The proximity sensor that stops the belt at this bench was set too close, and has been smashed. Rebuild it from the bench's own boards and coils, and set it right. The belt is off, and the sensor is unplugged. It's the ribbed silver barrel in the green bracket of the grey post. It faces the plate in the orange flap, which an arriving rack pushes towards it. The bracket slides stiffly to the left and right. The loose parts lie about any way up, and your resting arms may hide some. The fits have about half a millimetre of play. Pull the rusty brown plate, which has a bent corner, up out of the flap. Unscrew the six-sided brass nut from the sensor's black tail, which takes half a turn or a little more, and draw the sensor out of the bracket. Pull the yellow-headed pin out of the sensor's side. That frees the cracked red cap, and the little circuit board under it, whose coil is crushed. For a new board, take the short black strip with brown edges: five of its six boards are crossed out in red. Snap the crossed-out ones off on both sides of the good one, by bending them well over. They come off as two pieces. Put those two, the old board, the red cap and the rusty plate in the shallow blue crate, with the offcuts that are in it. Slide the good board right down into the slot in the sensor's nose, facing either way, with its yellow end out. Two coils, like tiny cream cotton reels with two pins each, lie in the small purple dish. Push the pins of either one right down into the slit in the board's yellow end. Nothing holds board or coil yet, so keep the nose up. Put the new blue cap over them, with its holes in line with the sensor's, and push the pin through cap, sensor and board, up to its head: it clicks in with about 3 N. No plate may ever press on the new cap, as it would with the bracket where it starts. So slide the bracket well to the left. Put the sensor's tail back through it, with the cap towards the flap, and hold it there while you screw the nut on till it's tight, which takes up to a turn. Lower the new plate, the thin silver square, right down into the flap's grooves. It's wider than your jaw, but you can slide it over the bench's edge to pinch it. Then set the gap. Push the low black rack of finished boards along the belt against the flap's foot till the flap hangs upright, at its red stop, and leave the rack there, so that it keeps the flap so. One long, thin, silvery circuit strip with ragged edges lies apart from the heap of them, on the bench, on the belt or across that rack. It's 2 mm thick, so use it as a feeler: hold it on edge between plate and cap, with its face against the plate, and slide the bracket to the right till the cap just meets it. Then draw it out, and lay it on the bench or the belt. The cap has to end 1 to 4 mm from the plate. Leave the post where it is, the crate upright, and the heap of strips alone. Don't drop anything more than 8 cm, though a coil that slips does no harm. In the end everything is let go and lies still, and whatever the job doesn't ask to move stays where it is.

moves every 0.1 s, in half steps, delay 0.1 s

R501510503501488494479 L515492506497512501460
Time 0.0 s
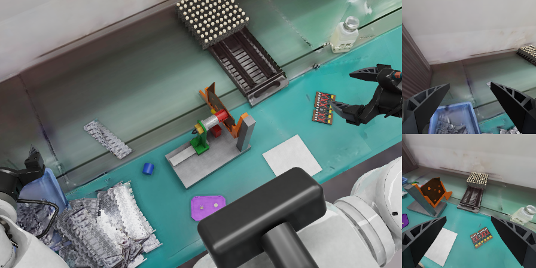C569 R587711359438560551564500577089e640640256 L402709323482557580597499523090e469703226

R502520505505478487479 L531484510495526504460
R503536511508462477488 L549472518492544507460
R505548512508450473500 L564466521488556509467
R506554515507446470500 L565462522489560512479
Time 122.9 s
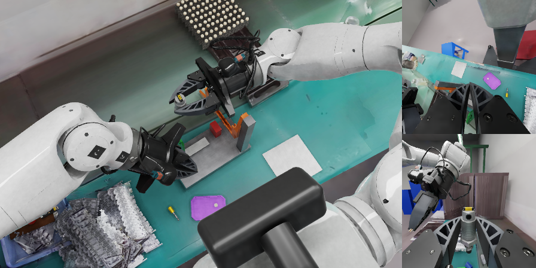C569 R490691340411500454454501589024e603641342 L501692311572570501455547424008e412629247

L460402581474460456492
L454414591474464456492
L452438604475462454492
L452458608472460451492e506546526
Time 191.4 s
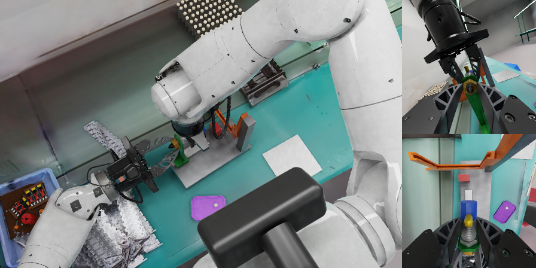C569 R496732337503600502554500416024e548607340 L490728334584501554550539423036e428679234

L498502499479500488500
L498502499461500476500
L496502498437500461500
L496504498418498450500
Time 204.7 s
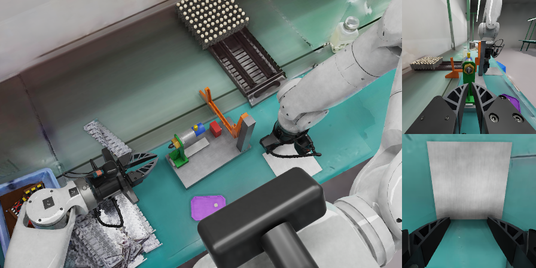C569 R559767347500600500413500450070e593630346 L478730326581525553555500416016e428680219

R514500474
R511500481
R510500482
R510500482
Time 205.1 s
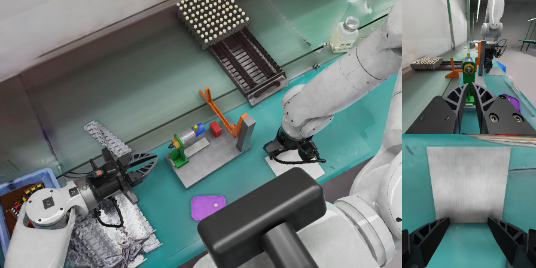C569 R561767343500600500413500450070e595630346 L478730326581525553555500416016e428680219

R511500481
R511498481
R511498481
R510500482
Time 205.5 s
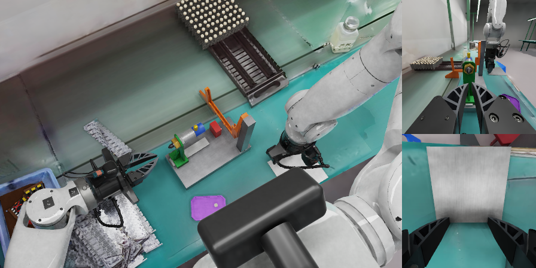C569 R564767339500600500413500450070e596630345 L478730326581525553555500416016e428680219

R508500486
R508500486
R507500488
R506500489
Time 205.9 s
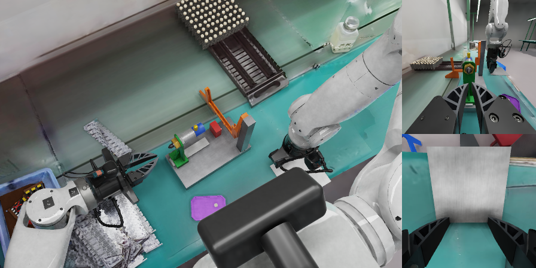C569 R565767337500600500413500450070e597630345 L478730326581525553555500416016e428680219

R506498489
R507498488
R505500491
R504500493
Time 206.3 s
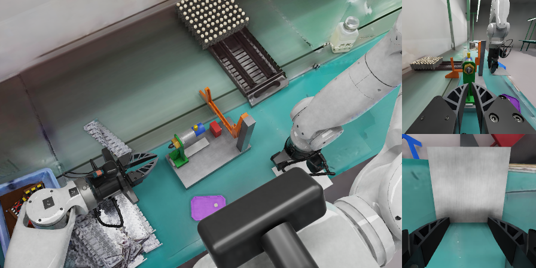C569 R566767336500600500413500450070e598630345 L478730326581525553555500416016e428680219

R504500493
R505500491
R503500490
R504500489
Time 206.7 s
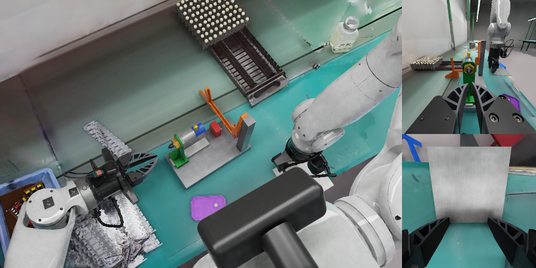C569 R566767335500600500413500450070e598630345 L478730326581525553555500416016e428680219

R506500489
R507500488
R506500489
R506500489
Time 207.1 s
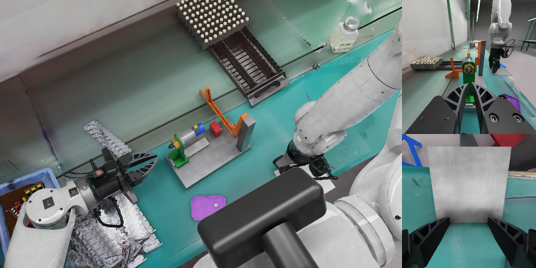C569 R567767333500600500413500450070e599630344 L478730326581525553555500416016e428680219

R504500493
R500500496
hold
hold
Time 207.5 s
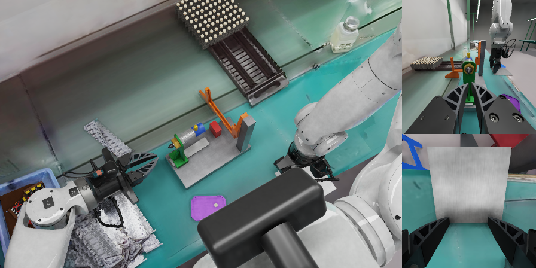C569 R568767332500600500413500450070e600629344 L478730326581525553555500416016e428680219

R498484499
R497470501
R484446491495502518492
R472428480487504536492
R461422458478510556495
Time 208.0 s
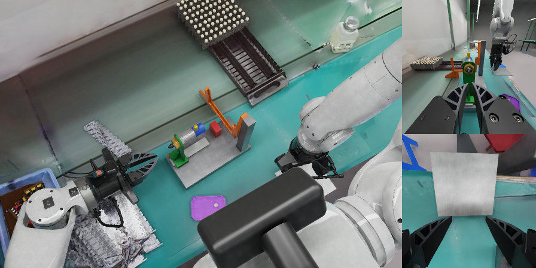C569 R564757330488599495414487450063e608624339 L478730326581525553555500416016e428680219

R454424447474512572500
R470440431468514574500
R488454430464514569500
R515478419460516565500
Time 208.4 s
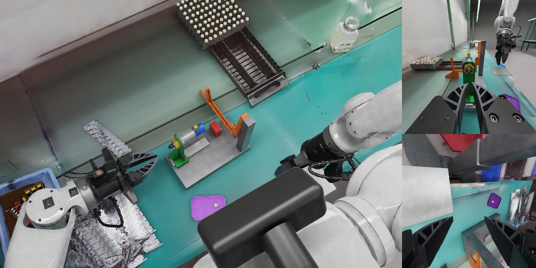C569 R555743317438575477433434466063e624623325 L478730326581525553555500416016e428680219

R530496412458520564500
R553512413465542556500
R564518426472562546500
R571524438481572531500
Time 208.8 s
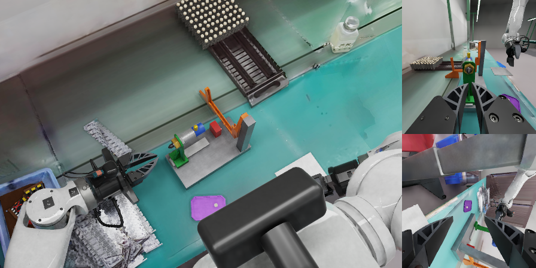C569 R564742301408536485464407499063e635640310 L478730326581525553555500416016e428680219

R568530455487578520500
R561538476495580513500
R554546493503584506500
R546550507509584500500
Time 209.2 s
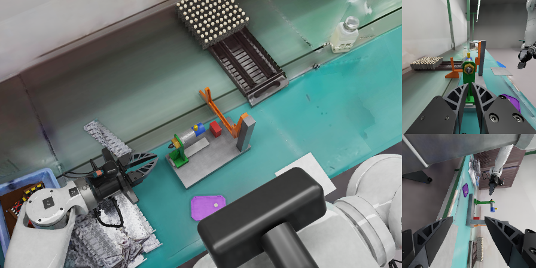C569 R576749297411525538480404518063e639655285 L478730326581525553555500416016e428680219

R544552515511582497500e470564344
R534544517511570497500e460554366
R531536515511558497500
R519524511507538499500
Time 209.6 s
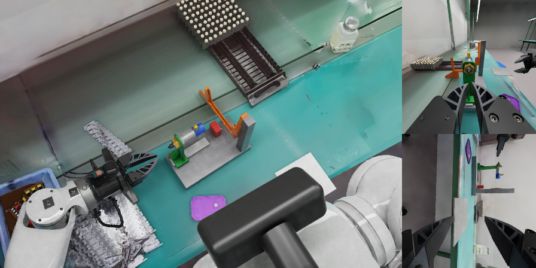C569 R584758300441523578487403519063e634665262 L478730326581525553555500416016e428680219

R511516509504526500500
R506508506503514499500
Re491504484
Re495500488
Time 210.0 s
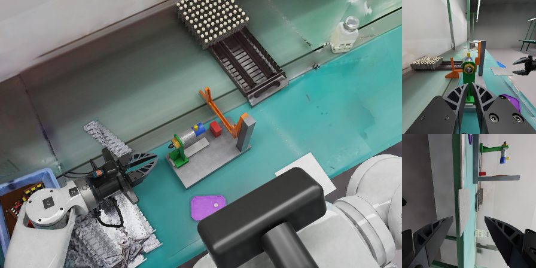C569 R586760301451521584489402518063e630669255 L478730326581525553555500416016e428680219

hold
hold
hold
hold
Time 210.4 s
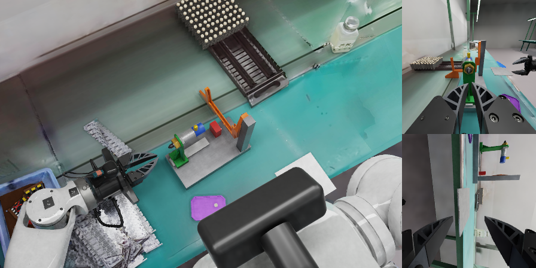C569 R586760301451521585489402518063e630669254 L478730326581525553555500416016e428680219

R494502506
R491502513
R488500518
R488498518
R489498517
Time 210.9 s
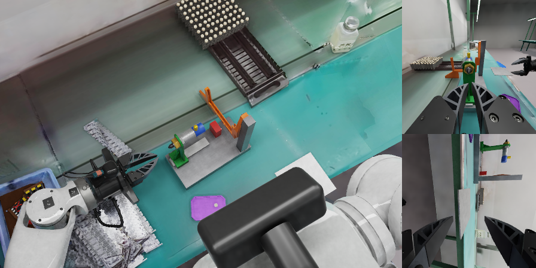C569 R584761303451522584489402519063e629669254 L478730326581525553555500416016e428680219

R490498518
R492498514e494500490
R493500512e493500487
R497500510
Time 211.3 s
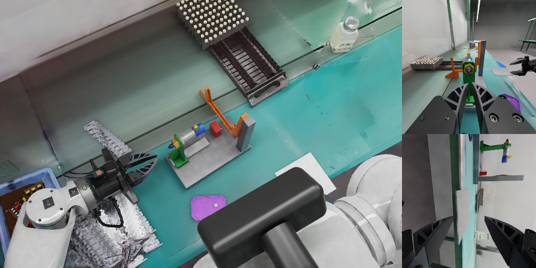C569 R583761306451521584489402518063e629670254 L478730326581525553555500416016e428680219

R495500509
R492500510
R491500511
R491498511
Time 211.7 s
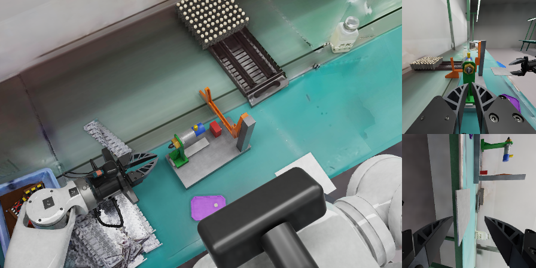C569 R582761307451522584489402519063e629670253 L478730326581525553555500416016e428680219

R494498511
R494498511
R494500511
R494500511
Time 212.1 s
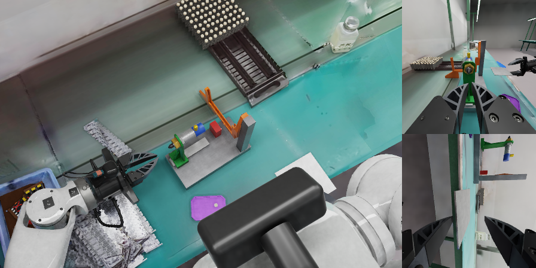C569 R581762308451522584489402519063e629670254 L478730326581525553555500416016e428680219

R494500511
R494500511e495502493
R493498512e495502493
R495498509
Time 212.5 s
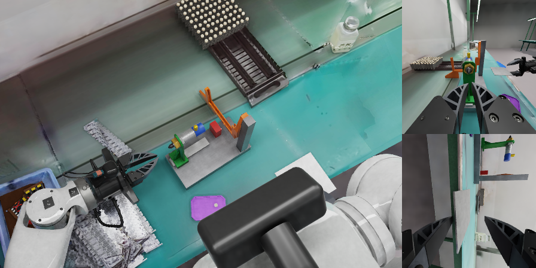C569 R580762310451521584489402518063e628671253 L478730326581525553555500416016e428680219

R498498504500498500460
R497498501500498500460
R499498502502500501460
R496498503502500501470
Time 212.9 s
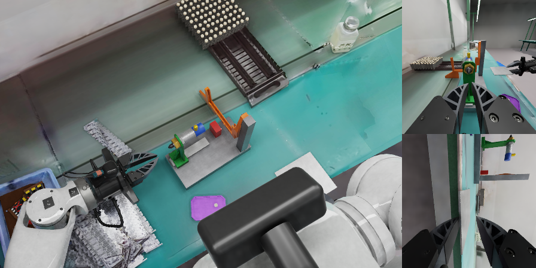C569 R580762310451522584489402518018e628671253 L478730326581525553555500416016e428680219

R496498503502500501483
R498498504
hold
hold
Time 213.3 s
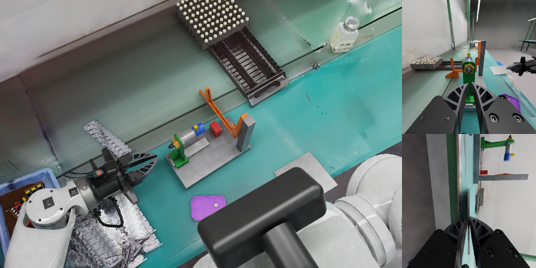C569 R580762310450521584489402518003e629670253 L478730326581525553555500416016e428680219

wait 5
R498486499
R498470499
R500446500
R502432501
R509406500499494497498
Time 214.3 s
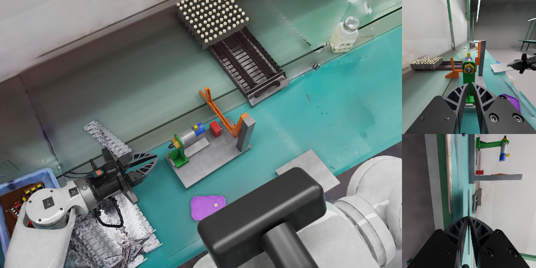C569 R580753310451521584489402518003e633661255 L478730326581525553555500416016e428680219

R515386502497488496498
R517372502496484495498
R518368501496484495498
R518364501496482495498
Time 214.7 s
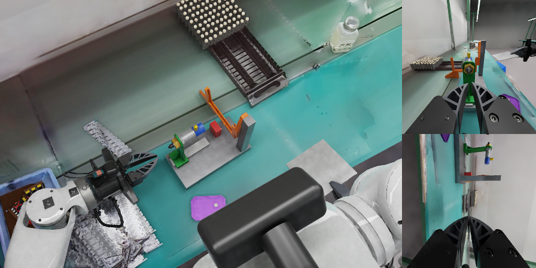C569 R585729310445525580483403519003e641637265 L478730326581525553555500416016e428680219

R518366501496482495498
R516368500496482495498e471340544
R519370499494482494498e447332505
R520368513497478489498
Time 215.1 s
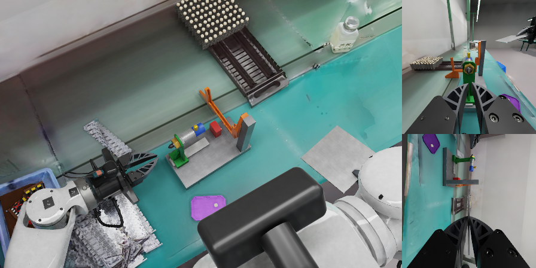C569 R589702310436530571478405521003e637607277 L478730326581525553555500416016e428680219

R513368523498472487498
R487388545499460486498
R467412564498450483498e402402499
R446444577501444482498e436444497
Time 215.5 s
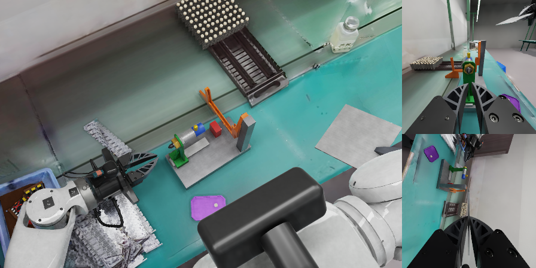C569 R588680318423538551465408517003e622581280 L478730326581525553555500416016e428680219

R440468584505444482498
R430486582503444486498
R428496581503444486498
R421500573506444485498
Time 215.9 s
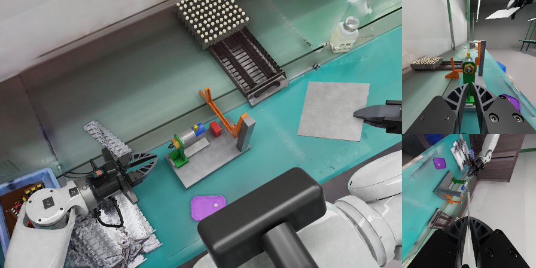C569 R576677334414548519451413499003e616577285 L478730326581525553555500416016e428680219

R418500567510444482498
R415500556511446481498e514526553
R413500550512448482498e514530558
R408498543516448484498
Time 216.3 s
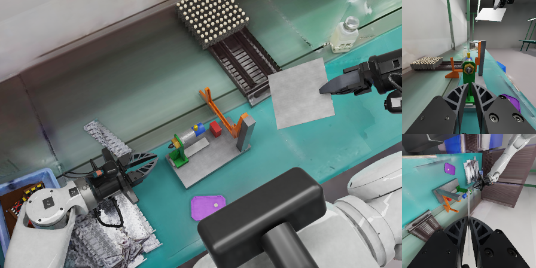C569 R560677346420560491444422474003e617581297 L478730326581525553555500416016e428680219

R407500536517448482498
R405498528520450481498
R403498522521450482498
R404500518521450482498
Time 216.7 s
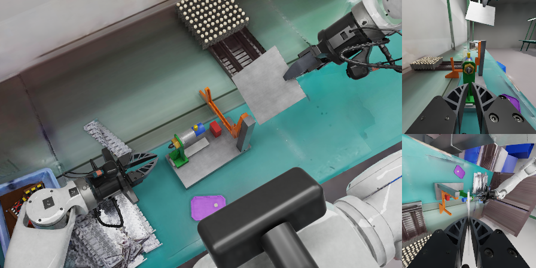C569 R542678352437573474448436444003e612584311 L478730326581525553555500416016e428680219

R404502518521452482498
R404506516524460472498
R404508516526468464498e352452528
R420512508527490460498e345440492
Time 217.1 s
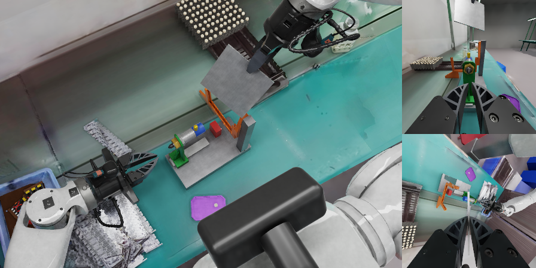C569 R523679356460588473456456422003e593580319 L478730326581525553555500416016e428680219

R440520506529510456498
R468522496523524458498
R482520492520532463498
R492520493522536464498e356476414
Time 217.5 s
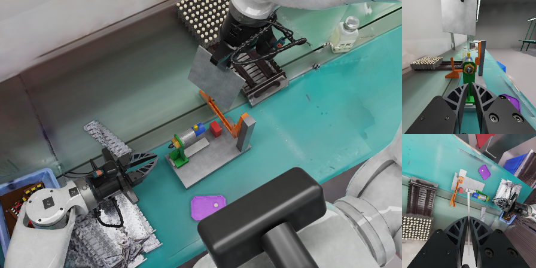C569 R513682357483598493434484426003e565572311 L478730326581525553555500416016e428680219

R495520497524536465498e352494407
R501540498522530469498
R504556497516526475498
R512568495509514484498e457526515
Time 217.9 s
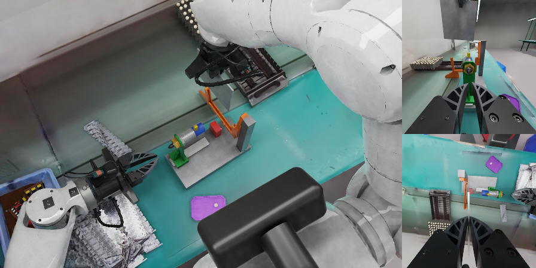C569 R512689357503600509417508444003e543572300 L478730326581525553555500416016e428680219

R514568496504502493498e499520547
R509560489
R508550490
R507534495e510510535
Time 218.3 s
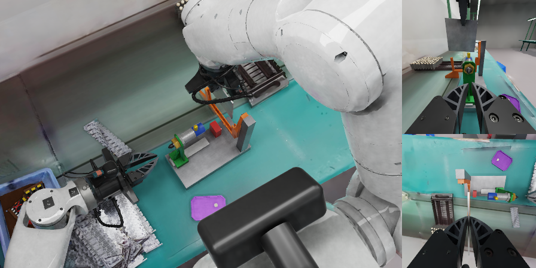C569 R513699357506599511417511445003e539575304 L478730326581525553555500416016e428680219

R507524495e518506533
R501512494
R502506496
hold
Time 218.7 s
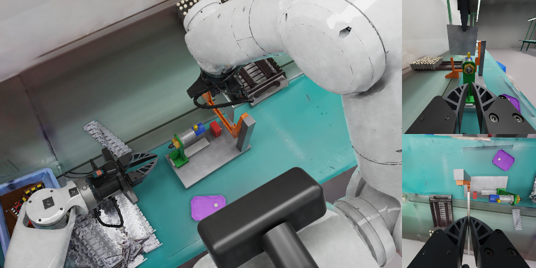C569 R514703356506599511417511445003e540577309 L478730326581525553555500416016e428680219

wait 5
R503504499
R504506497497500501498
R505506496
R502506496
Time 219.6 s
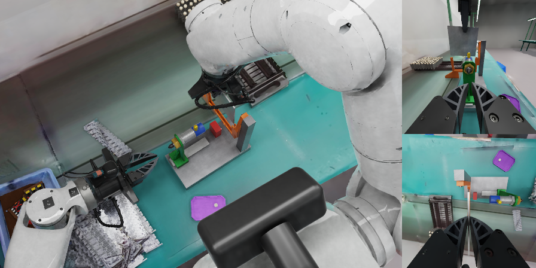C569 R515704356506599510417511445003e541577310 L478730326581525553555500416016e428680219

R501508498e512504516
R500506500e514504517
R498506499
R498508499
